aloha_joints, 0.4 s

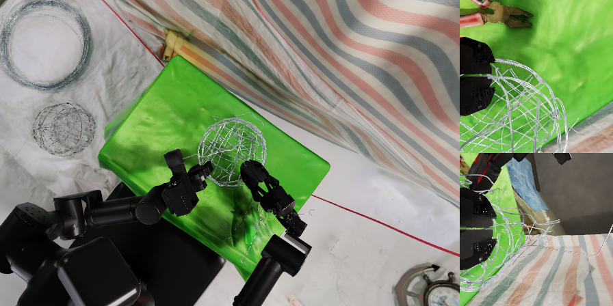R joints -10 -22 5 -90 -13 15 71, 467 -102 163, 25 94 -23, 95 -29 -14, 2. L joints -3 6 -43 -110 72 -8 88, 380 13 73, 44 6 -90, 75 -57 33, 3. Camera 420 -76 1493, 4 3 -100, 60 -80 0
[-0.056, 0.101, -0.755, -1.927, 1.254, -0.139, 1.530, 0.04, -0.175, -0.390, 0.083, -1.564, -0.230, 0.256, 1.237, 0.02]

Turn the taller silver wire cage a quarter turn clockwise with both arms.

[-0.097, 0.129, -0.793, -1.943, 1.276, -0.178, 1.567, 0.00, -0.173, -0.396, 0.076, -1.600, -0.238, 0.284, 1.236, 0.00]
